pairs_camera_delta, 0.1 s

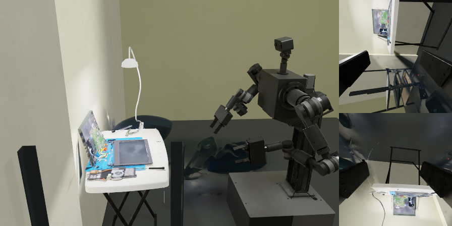R 305 109 2054, -51 81 27, 14 39 -91, 86. L 387 244 1720, -97 22 1, 20 87 45, 86. Base. Head 0 13. Camera 871, 0 -94 -34

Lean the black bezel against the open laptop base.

R: position x=+5 y=-7 z=-9 rotation rx=-1.7 ry=+2.0 rz=+0.3 | L: position x=+0 y=-8 z=-3 rotation rx=-1.3 ry=+0.5 rz=+0.1 | base forward=+0 left=+0 turn_left=+0.0
